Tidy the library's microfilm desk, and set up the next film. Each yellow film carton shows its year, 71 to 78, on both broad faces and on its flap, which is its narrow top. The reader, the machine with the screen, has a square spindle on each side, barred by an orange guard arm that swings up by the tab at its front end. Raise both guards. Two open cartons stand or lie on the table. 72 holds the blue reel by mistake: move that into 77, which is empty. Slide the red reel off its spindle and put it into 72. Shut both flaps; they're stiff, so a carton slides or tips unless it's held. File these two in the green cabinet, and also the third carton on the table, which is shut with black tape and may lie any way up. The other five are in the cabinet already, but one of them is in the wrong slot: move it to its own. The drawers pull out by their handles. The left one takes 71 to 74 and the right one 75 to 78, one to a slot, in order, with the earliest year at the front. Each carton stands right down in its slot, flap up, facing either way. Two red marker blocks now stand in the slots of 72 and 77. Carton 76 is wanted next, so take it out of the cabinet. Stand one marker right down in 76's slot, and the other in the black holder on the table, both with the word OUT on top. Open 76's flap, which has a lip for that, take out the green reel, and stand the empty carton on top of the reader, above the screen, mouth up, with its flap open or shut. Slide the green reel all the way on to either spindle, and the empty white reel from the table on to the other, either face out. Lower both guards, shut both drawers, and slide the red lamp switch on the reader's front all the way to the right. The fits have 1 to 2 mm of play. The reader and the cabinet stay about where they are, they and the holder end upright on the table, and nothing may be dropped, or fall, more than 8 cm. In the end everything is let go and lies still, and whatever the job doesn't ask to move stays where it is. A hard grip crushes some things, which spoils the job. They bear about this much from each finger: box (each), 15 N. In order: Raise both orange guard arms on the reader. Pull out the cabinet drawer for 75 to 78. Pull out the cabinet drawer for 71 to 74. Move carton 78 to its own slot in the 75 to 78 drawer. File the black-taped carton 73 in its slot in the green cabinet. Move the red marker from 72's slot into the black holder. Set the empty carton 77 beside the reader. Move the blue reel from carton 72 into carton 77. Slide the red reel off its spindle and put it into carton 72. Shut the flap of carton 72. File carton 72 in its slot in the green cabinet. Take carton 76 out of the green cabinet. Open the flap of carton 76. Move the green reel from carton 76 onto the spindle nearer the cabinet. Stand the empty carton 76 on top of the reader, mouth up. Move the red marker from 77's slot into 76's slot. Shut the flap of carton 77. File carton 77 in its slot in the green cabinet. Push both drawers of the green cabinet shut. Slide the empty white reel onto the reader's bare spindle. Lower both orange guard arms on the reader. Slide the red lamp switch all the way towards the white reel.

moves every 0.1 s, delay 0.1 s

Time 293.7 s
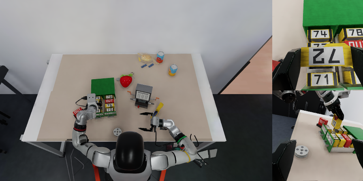C559 R508732337401504512510476597079e575724292 L437742376492563577599500510062e425729307

L497499500
L498499500
L498499500
hold
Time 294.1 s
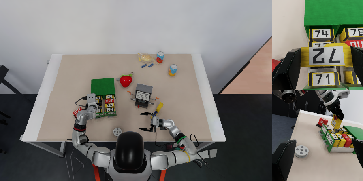C559 R508732337401504512510476597079e575724292 L436742376491564577599500511062e425729307

hold
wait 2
L500507500498500500500
L500514501497500500500
L499518501496500500500
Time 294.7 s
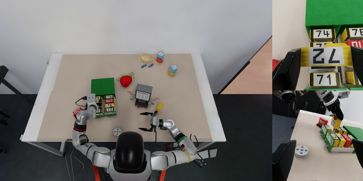C559 R508732337401504512510476597079e575724292 L436743376490564577599502511062e425729307

L500519501496500500500
L500517500496500500500
L501512500497500499500
L500511500497500499500
